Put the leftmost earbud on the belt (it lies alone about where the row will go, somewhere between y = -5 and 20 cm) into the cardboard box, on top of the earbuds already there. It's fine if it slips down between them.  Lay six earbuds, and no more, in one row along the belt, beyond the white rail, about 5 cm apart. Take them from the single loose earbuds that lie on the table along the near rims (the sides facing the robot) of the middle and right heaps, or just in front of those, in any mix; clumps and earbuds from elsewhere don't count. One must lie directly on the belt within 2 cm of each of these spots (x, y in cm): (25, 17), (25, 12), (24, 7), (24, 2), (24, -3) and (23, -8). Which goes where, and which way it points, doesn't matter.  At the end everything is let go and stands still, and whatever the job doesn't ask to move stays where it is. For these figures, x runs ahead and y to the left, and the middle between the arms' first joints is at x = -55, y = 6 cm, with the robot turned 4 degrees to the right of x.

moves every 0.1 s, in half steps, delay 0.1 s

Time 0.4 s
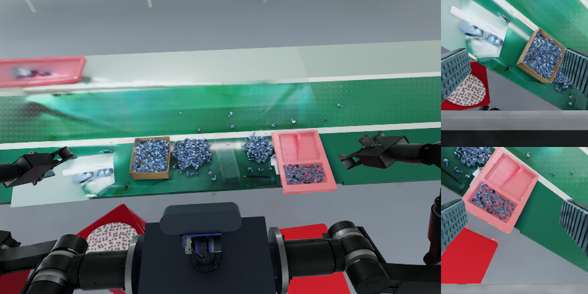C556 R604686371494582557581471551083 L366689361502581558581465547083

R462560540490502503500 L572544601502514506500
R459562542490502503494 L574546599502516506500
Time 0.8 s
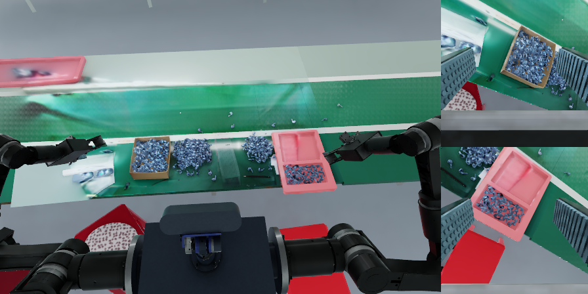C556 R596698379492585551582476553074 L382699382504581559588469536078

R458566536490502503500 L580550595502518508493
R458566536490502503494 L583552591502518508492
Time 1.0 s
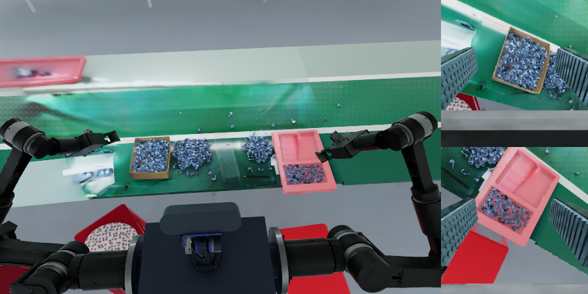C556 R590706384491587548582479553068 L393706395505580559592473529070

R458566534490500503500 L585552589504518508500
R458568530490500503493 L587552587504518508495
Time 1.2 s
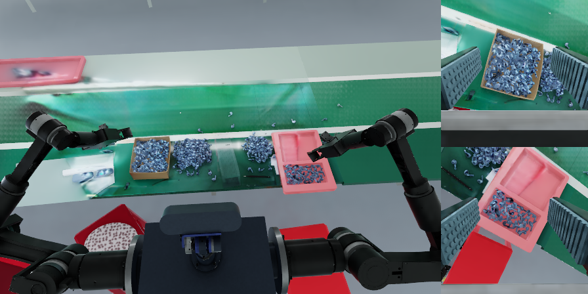C556 R585713388490589544581482555064 L402711405507580560594475522068

R458568530490502503495 L587554585502518508495
R456568529490502503492 L589556584503518510493
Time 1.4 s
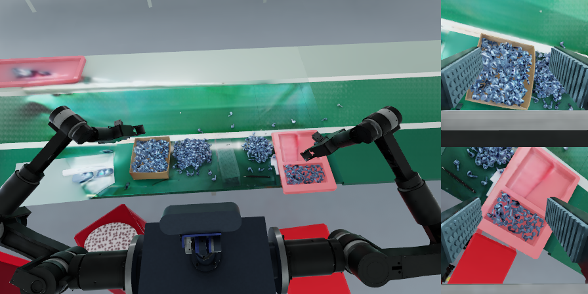C556 R581718390490590542582484555061 L409715412508580560596478517065

R456568527490500503495 L591556580503518510500
R455568523490500503493 L594558576503520510494
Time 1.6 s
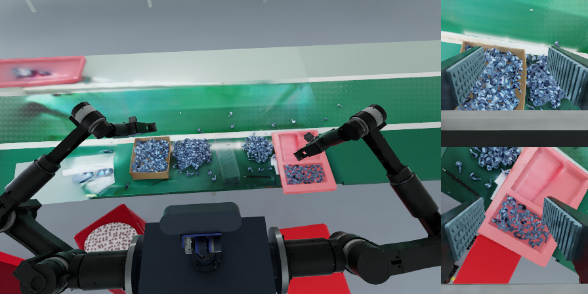C556 R575726394488592538582487556054 L421723422509579560598483508060

R455568523490502503500 L596560576503520510500
R457570521490500503493 L596560576504520508494
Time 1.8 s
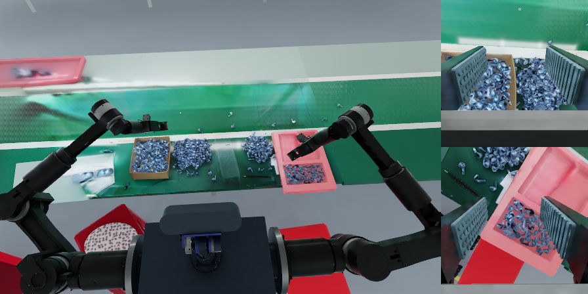C556 R571732396488593536582489557052 L428727429510579561599486502057

R457570519490500503495 L596560574506520508500
R455570519490502503492 L596560574505518510493
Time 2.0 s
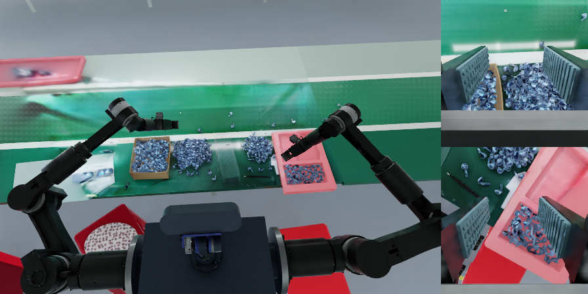C556 R566738399487594532581492557047 L438734437512578561599490494054

R455570517490502503500 L596560574503518510500
R459568514490500501494 L586564567504516508494
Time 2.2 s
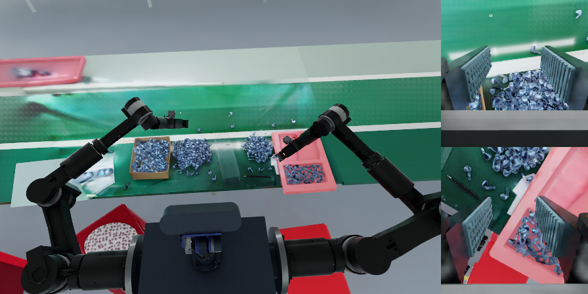C556 R561745401486595529582495558042 L448740445513578562599495486049

R465568512492500502500 L576570563504514506500
R473568510494502504500 L555576551502510504500
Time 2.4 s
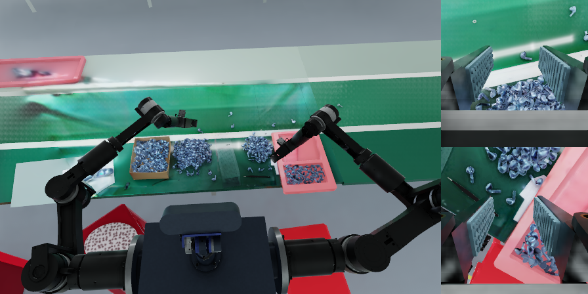C556 R557752403485595526581497558039 L457747452514577562598498480046

R482566507494502502500 L536578540502504502500
R490564503 L518578533
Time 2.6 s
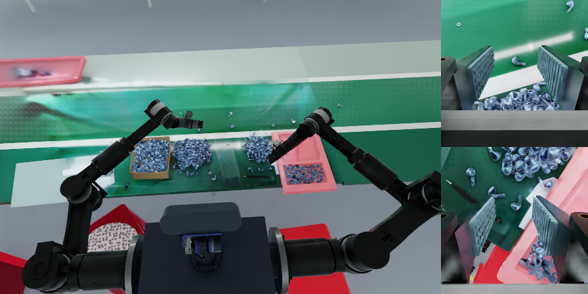C556 R554759404484596524581499558038 L462755457515577562597500477045

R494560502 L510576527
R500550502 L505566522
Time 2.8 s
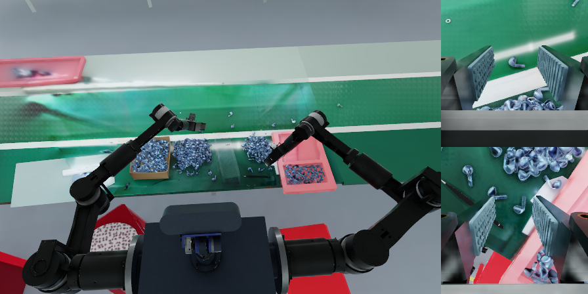C556 R552765405485596523581499559038 L464763460515577562597500476045

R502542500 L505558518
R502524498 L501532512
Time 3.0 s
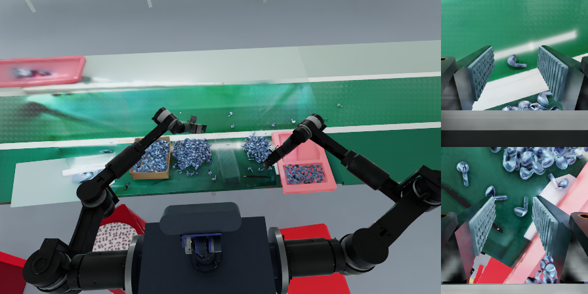C556 R552770405485596523581499559038 L465770462515577562597500476045

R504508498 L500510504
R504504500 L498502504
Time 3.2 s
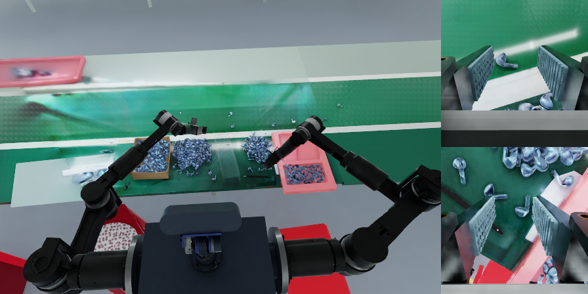C556 R552772405485596523581499558038 L465773463515577562597500476045

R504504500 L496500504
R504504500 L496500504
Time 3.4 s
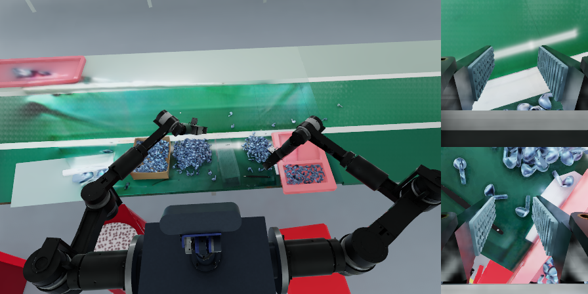C556 R552772405485596523581499559038 L465773463515577562597500476045

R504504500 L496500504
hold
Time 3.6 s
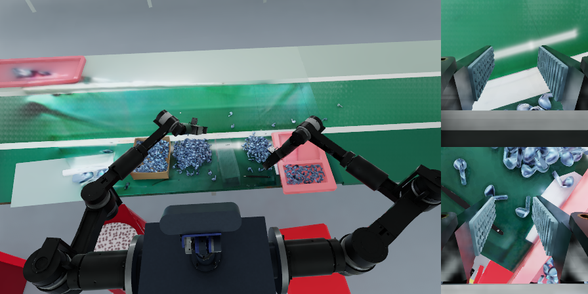C556 R552772405484596523581499558038 L466773463515577562597500476045

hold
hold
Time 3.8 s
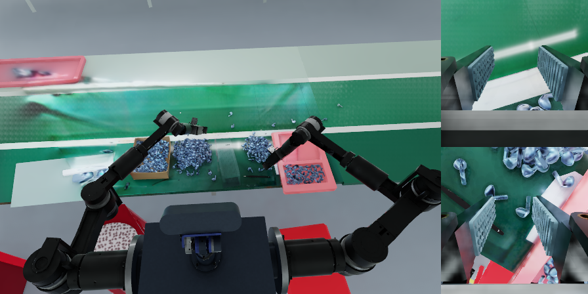C556 R552772405484596523581499558038 L466773463515577562597500476045

hold
L468502498494494502500
L434504498488488501500
L422504497486486501500
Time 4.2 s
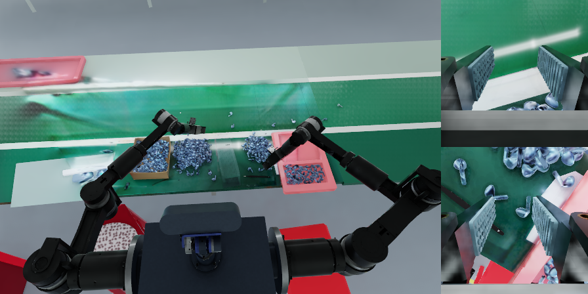C556 R551772405484596523581499558038 L459774463512580559598500481045

L422504497486486503500
L458502499494492502500
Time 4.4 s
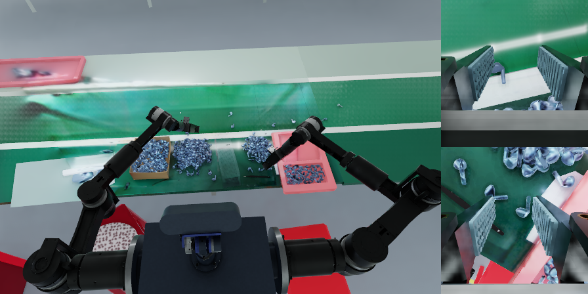C556 R551772405484596523581499558038 L452774462509582556599500485045

L490500499
hold
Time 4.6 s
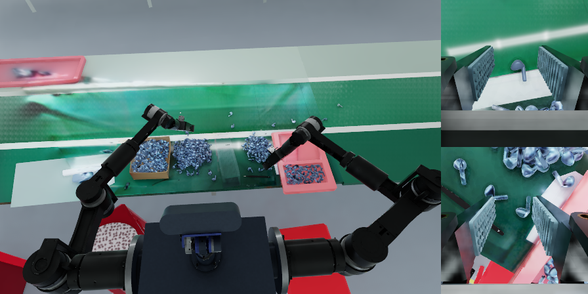C556 R551772405484596523581499558038 L448774463507583555599500487045

hold
hold
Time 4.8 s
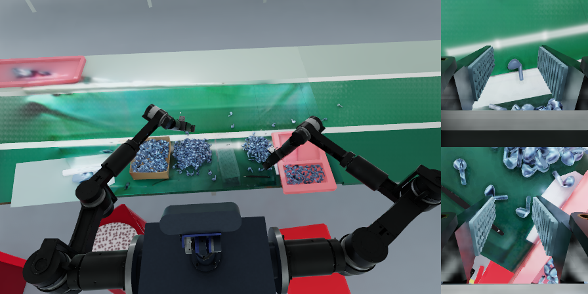C556 R551772405484596523581499558038 L448774462507583555599500487045

hold
R510518501504508504493 L500518500496500502491
R522538503508516506493 L502536502492500502491
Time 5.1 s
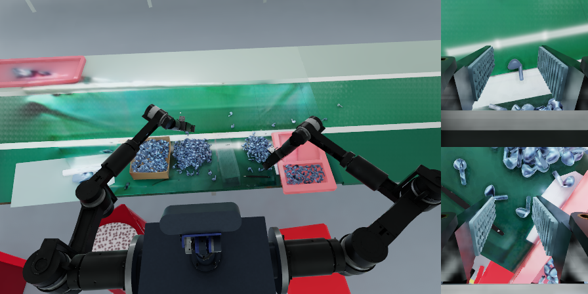C556 R552773405484596524582500557037 L448774463507583555599500487043

R520542501504510504495 L506536502494500500494
R510538499502504502500 L506532504
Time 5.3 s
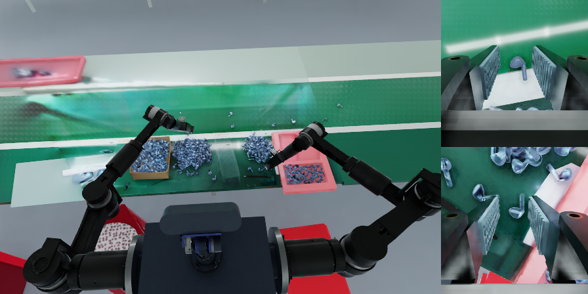C556 R554777406483595527585500552030 L448778463506585553599500487034

R504520498 L502518502
R502506498 L502504500
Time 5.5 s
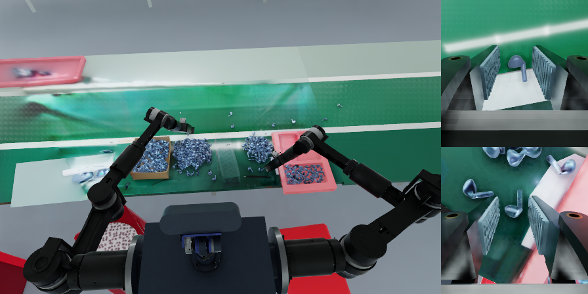C556 R555781405483595527586501551029 L448782463507585552599500487034

hold
hold
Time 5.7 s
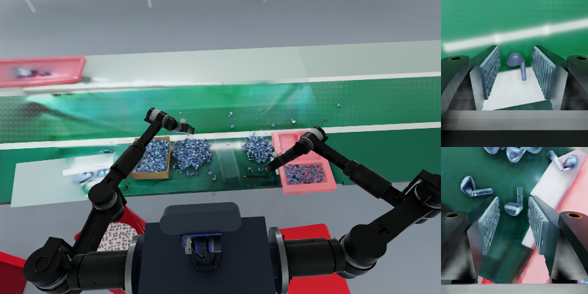C556 R555781405483595528586501551029 L448782463507585552599500487034

hold
hold
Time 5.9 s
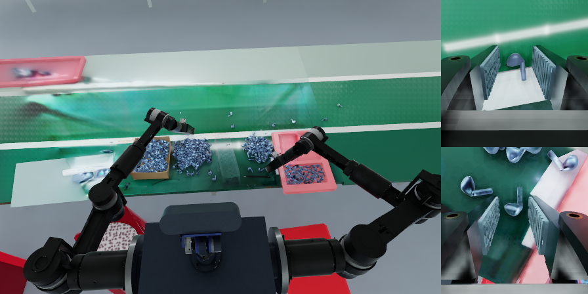C556 R555781405483595528586501551029 L448782463507585552599500487034

L500502500
R500502500 L502504502
R500504500
R500504498 L502502500
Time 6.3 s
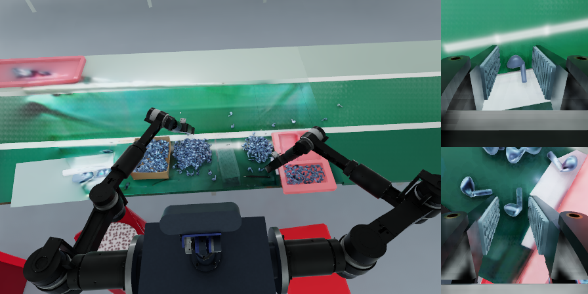C556 R555781405483595528586500551029 L448782464507585552599500487034

R500504498 L500504500
hold
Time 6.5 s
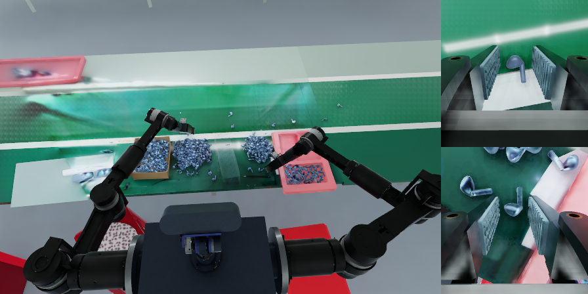C556 R555781405483595528586500551029 L449782464507585552599500487034

R500504500 L500504500
R500504500 L500504502
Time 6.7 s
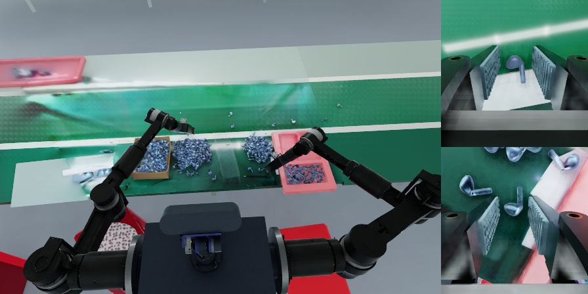C556 R555782405483595528586500551029 L449782464507585552599500487034

R500500500 L500500500
L500500500
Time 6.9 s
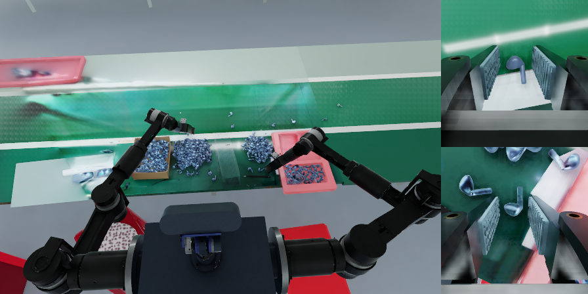C556 R555782405483594528586500551029 L449782464507585552599500487034

R500500498
L500500500
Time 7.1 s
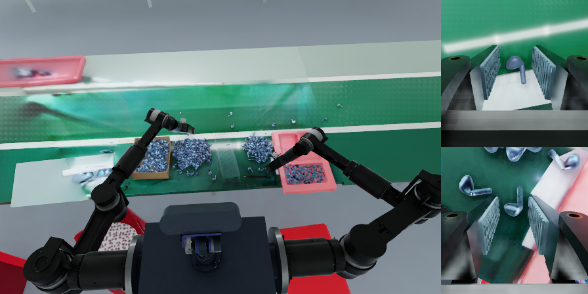C556 R555782405483594528586500551029 L449782464507585552599500487034

L500498498
L498496496
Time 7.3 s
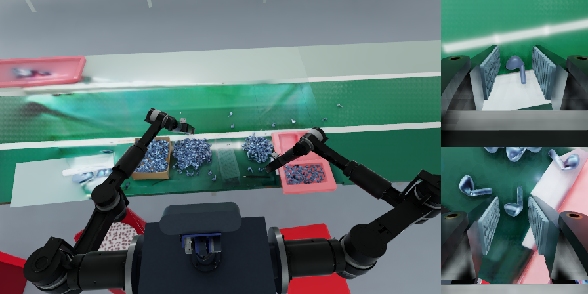C556 R555782405483594528586500551029 L449782464507585552599500487034

hold
hold
